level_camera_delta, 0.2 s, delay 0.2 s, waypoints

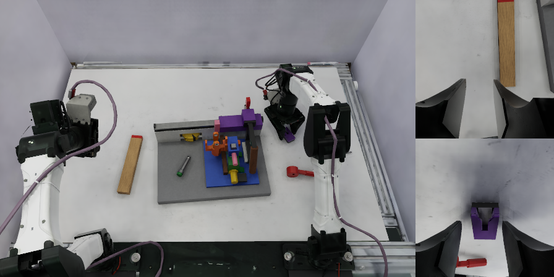R 278 934 589, 1 100 -5, 89 2 45, 50. L -332 752 434, 9 76 64, 99 1 -16, 35. Camera 954, 0 86 52, 100 0 0

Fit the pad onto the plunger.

R501502505506500501499 L500499500500501500501
